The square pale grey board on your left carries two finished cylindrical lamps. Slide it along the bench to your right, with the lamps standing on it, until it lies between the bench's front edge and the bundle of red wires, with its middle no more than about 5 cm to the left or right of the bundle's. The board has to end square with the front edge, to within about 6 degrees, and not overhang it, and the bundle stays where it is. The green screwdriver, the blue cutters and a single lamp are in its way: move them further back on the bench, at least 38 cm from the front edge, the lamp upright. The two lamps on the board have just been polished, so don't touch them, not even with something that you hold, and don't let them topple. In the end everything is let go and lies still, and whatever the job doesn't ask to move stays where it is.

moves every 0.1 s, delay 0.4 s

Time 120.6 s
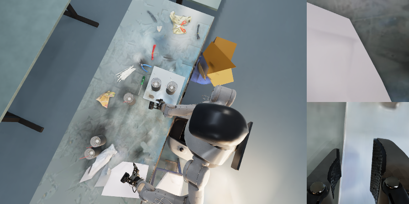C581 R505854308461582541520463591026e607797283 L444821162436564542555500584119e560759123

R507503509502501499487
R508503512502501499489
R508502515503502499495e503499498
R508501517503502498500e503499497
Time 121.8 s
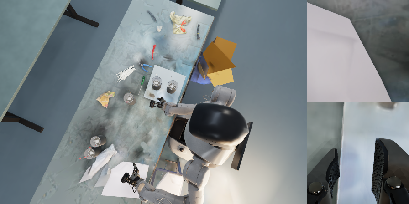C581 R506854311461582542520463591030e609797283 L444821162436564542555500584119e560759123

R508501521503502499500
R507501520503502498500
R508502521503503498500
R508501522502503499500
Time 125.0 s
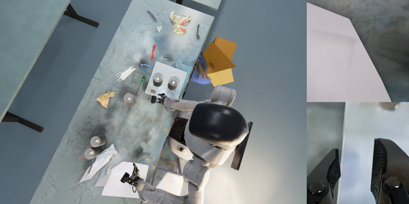C581 R509854321460582541519464591027e612797286 L444821162436564542555500584119e560759123

R499502494500499500500
R501502500500500499500
R503501507501501499500
R504500508501501499514
R505500509
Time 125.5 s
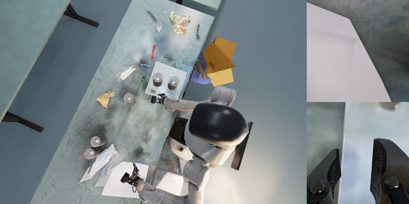C581 R509854321460582541520464591027e612797286 L444821162436564542555500584119e560759123

R505501509502501499495
R506502508502501498487
R507502510502501498489
R508501514502502498495
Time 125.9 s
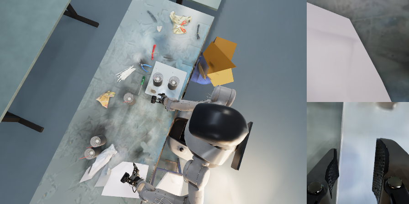C581 R510854322461582542520463591035e612797286 L444821162436564542555500584119e560759123

R509500516502502499500
R509500517503502499500
R509500518503502499500
R508501518502502499506
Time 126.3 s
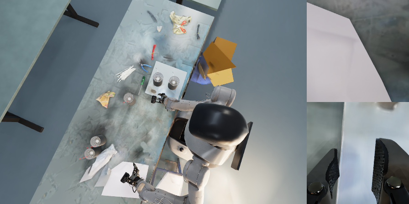C581 R510854322461582542519463591030e612797287 L444821162436564542555500584119e560759123

R508501519502502498500
R508500520503503498500
R509500522503503498500
R509500522503503499500
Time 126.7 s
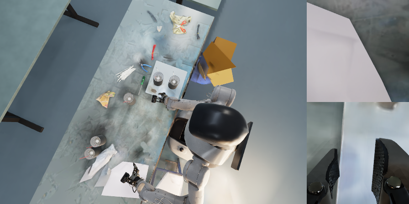C581 R511854323460582541519463591030e613797287 L444821162436564542555500584119e560759123

R508500521503503499500
R508501520503503499500
R508501520502502499500
R508500521502502499500
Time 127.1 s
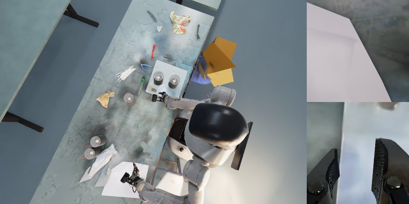C581 R511854325461582541519463591030e613797288 L444821162436564542555500584119e560759123

R509500522503503498500
R509500522503503498500
R508500520503502499500
R500500500500500500500
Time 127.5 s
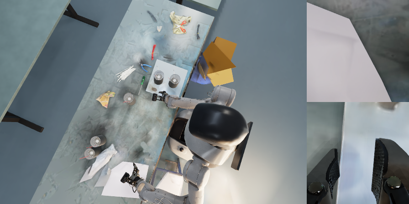C581 R512854327460582541519464591030e614797289 L444821162436564542555500584119e560759123

R500500500
R500500500
hold
hold
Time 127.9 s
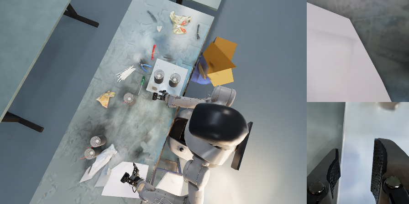C581 R512854329460582541519464591028e614797290 L444821162436564542555500584119e560759123

R496497499500500501500e499500503
R485490495500499504500e495501511
R469481487499496508500e490502522
R458474478499494510500e485502532
R456471474499493511514e481500540
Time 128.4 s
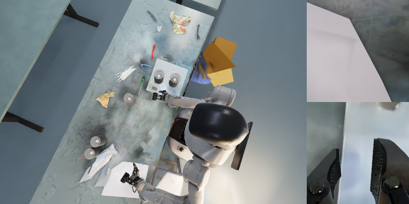C581 R512854329460582541519463591027e614797291 L444821162436564542555500584119e560759123

R461473471499492509500e479496547
R472480473499492506495e477492553
R484489478500493503487e478486555
R497499489501495499491e479481556
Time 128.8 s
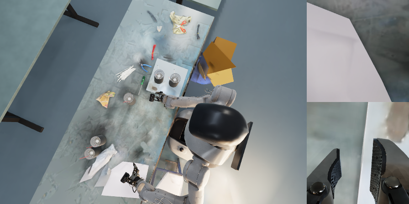C581 R503848324452579539520467592026e611798297 L444821162436564542555500584119e560759123

R510508501502497496500e482477554
R520515515504500493500e486473550
R529519526505503491500e489472545
R532518533505505491500e493473538
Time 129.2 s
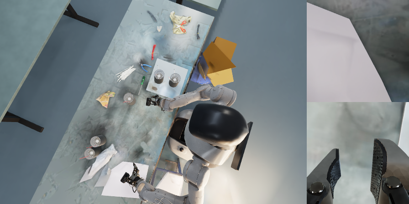C581 R492841312442576531515472595027e601794319 L444821162436564542555500584119e560759123

R531516534505506491500e496475531
R526511528504505493500e497481522
R516506519502503496500e499488514
R507503509e500494506
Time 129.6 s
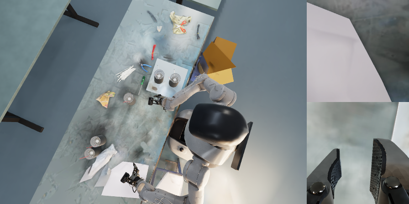C581 R501847318451580535515468594026e596784337 L444821162436564542555500584119e560759123

hold
hold
R501501498
R501501498
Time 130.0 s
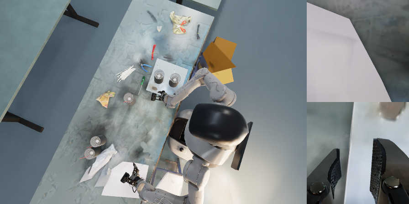C581 R509851327460582541519463591026e595778345 L444821162436564542555500584119e560759123

hold
hold
R501502499
R501505500500499499500
R501505500
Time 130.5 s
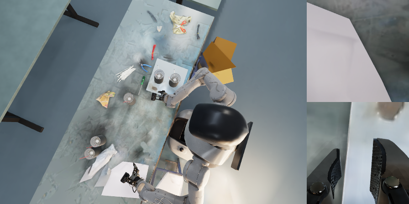C581 R510851327460582541518463591026e595777345 L444821162436564542555500584119e560759123

R502505500e509510490
R502504498e512513488
R504507498
R503506498
R501504499
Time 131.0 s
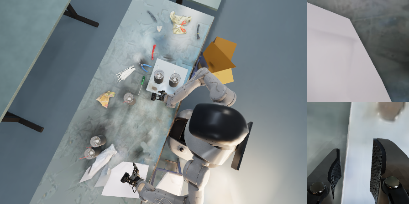C581 R509852328460582541517463591026e595778345 L444821162436564542555500584119e560759123

R500504499e507509490
R500504499e509510488
R503505498
R503505498
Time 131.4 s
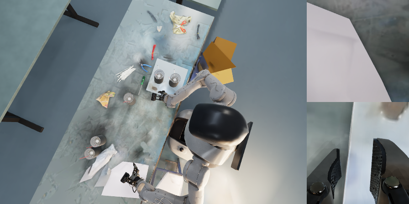C581 R510853328460582541518463591026e598781342 L444821162436564542555500584119e560759123

R502505499
R502505499e507507491
R500500500500500500500
R500500500
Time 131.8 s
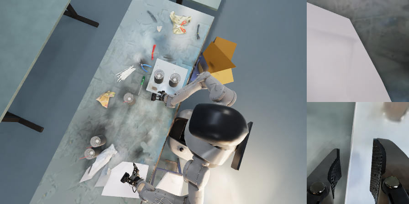C581 R509854328460582541518463591026e600783339 L444821162436564542555500584119e560759123

hold
hold
hold
Re498498503
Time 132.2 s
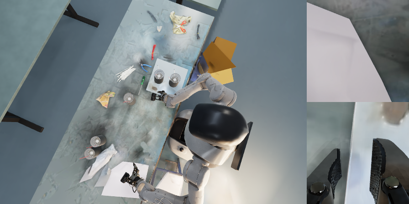C581 R509854328459582541518463591026e601785337 L444821162436564542555500584119e560759123

R501500502
R501499505
R502500506e508504495
R502500505e510505494
R504501503
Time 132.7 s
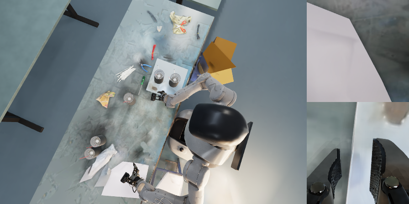C581 R509854328460582541518463591026e601785337 L444821162436564542555500584120e560759123

R503501504
R503501506
R504501508
R500500500500500500500
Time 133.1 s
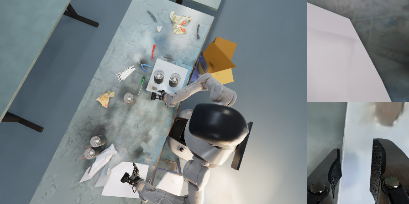C581 R509854330459582541518463591026e603785337 L444821162436564542555500584120e560759123

hold
hold
hold
hold
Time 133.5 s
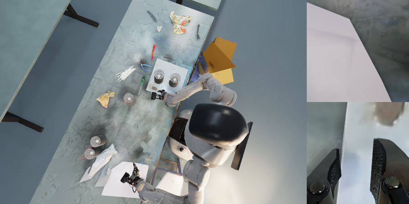C581 R509854330459582540517464592027e604785337 L444821162436564542555500584120e560759123

R501501505
R502501508501501499500
R504501511502502499500
R505500513503503499500
R506500515503503499500
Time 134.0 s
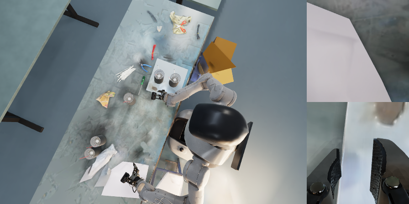C581 R509854330459582540517464592026e604785337 L444821162436564542555500584120e560759123

R506500517503503498500e506502497
R506501518503503498500e507502497
R506501518502503499500
R506501518502502499500
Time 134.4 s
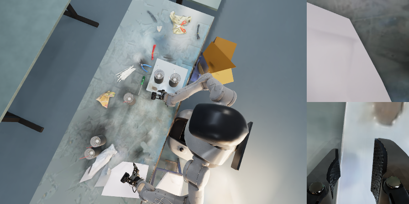C581 R509853330459582541518464591028e604785337 L444821162436564542555500584120e560759123

R507501520502502499500
R508501522503503499500
R508501521503503499500
R500500500500500500500
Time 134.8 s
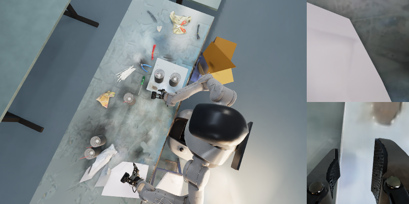C581 R510853332460582541518463591029e605786336 L444821162436564542555500584120e560759123

hold
R500500500
hold
hold
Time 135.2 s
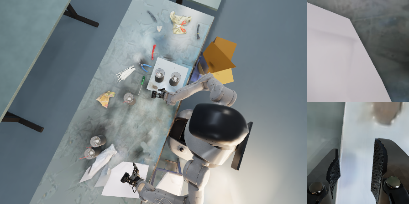C581 R510853333460582541518463591028e605785337 L444821162436564542555500584120e560759123

hold
R500501499
R499503496
R501503502
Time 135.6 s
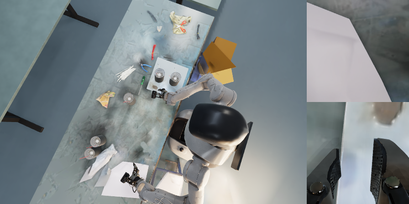C581 R510853333460582541518463591027e605785336 L444821162436564542555500584120e560759123

R503501508500501499500
R504500511
R505500513502502499500
R506500514503502499500e506501499
R507500516503502499500e506501499
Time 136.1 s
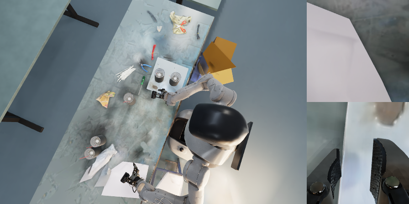C581 R510854333460582541518463591027e605786336 L444821162436564542555500584120e560759123

R506500516502503499500
R506500516502503499500
R506501518502502499500
R507501519502502499500
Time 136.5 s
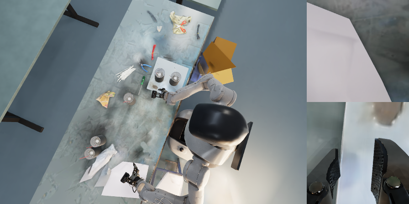C581 R510854334461582542518462591028e606786336 L444821162436564542555500584120e560759123

R507501521503503499500
R500500500500500500500
hold
R501500501
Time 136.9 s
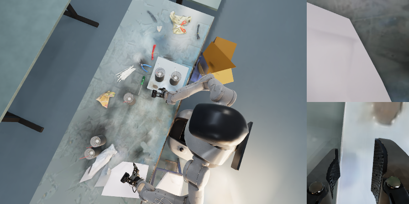C581 R511853335461582541519463591029e607786336 L444821162436564542555500584120e560759123

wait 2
R500501497
R499502494
R501502501
R502501509501501500500
R504500511
R505499512
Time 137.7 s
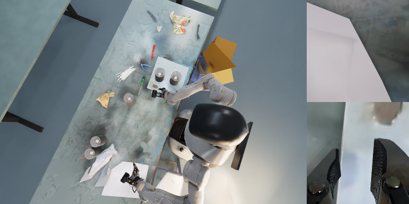C581 R511853335461582542519463591027e607786336 L444821162436564542555500584120e560759123

R506499514502502499500
R506500515503502499500
R506500516503502499500
R506500518503503499500
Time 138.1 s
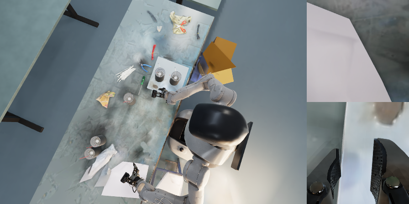C581 R511854335460582542519463591028e607786336 L444821162436564542555500584120e560759123

R500500500500500500500
hold
R500500500
hold
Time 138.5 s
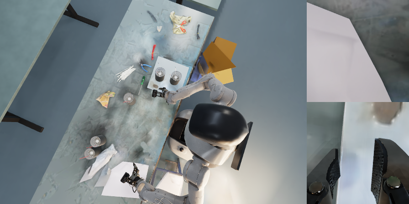C581 R512853336461582542519463591029e608785336 L444821162436564542555500584120e560759123

R499502497
R499503494
R501502501
R502501508500501500500
R504500510
R505500511502501499500
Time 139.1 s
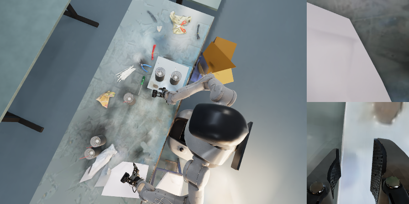C581 R512854335461582543519462591027e607785336 L444821162436564542555500584120e560759123

R505500511502501499500
R505500512502502499500
R505500512502502499500
R505500513502502499500
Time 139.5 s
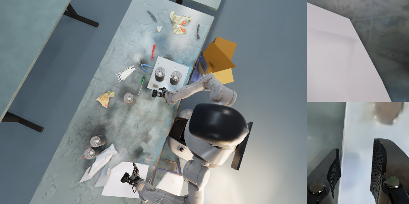C581 R512854336461582542519463591027e608785336 L444821162436564542555500584120e560759123

R505500514502502499500e505501498
R505500515502502499500e505501498
R505501514502503499500
R505501514502502499500
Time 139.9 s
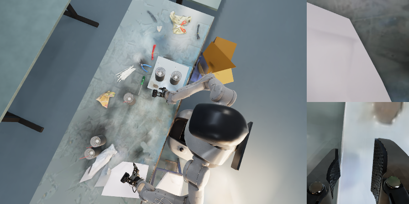C581 R512854336461582542519462591028e608785336 L444821162436564542555500584120e560759123

R505501515502502499500
R506501516502502500500
R506501518502502500500
R507501519503503499500
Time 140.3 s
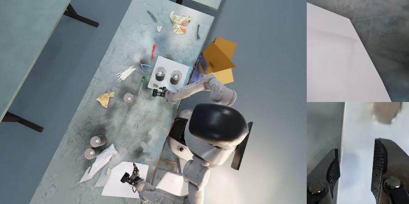C581 R513854337461582542519462591029e609786336 L444821162436564542555500584120e560759123

R507500519503503498500
R506500518502502499500
R500500500500500500500
hold
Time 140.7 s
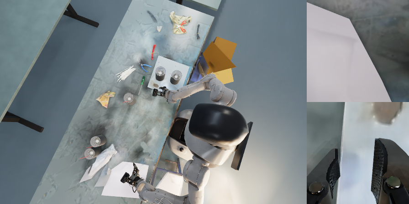C581 R513854338460582542519463591029e610785336 L444821162436564542555500584120e560759123

R500501500
hold
hold
hold
